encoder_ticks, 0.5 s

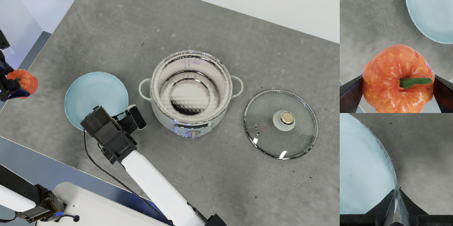R joints 66 141 128 -48 8 99, 273 234 71, 30 40 -87, -51 -70 -50, 3. L joints 43 105 103 -89 16 74, 277 493 168, 15 -22 -96, -52 -85 12, 76. Camera 144 -5 802, 31 12 -94, 37 -93 0
2797,3647,3510,1505,2134,3174,3,2537,3244,3215,1039,2229,2890,76

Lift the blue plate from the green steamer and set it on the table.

2792,3673,3464,1561,2123,3175,0,2537,3244,3215,1039,2229,2890,55
